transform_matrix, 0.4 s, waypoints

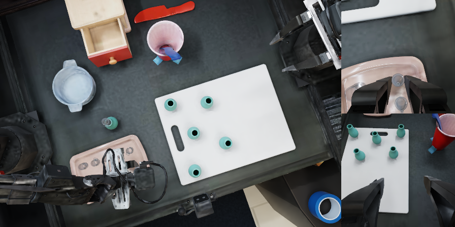R -15 -263 219, -5 76 -65, 100 7 0, 61. L -171 153 20, -6 -38 -92, -99 17 0, 19. Camera -106 25 753, 8 -3 -100, -32 -95 0
right matrix: -0.051 0.997 -0.052 -0.015 0.649 0.073 0.757 -0.263 0.759 0.005 -0.651 0.219; gripper: 0.061
left matrix: -0.156 -0.986 -0.065 -0.171 -0.911 0.169 -0.376 0.153 0.381 0.000 -0.924 0.020; gripper: 0.019

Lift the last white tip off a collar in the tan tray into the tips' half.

right matrix: -0.050 0.997 -0.053 -0.015 0.649 0.073 0.758 -0.263 0.759 0.004 -0.651 0.219
left matrix: -0.157 -0.986 -0.061 -0.170 -0.915 0.168 -0.367 0.156 0.372 -0.002 -0.928 0.017; gripper: 0.011
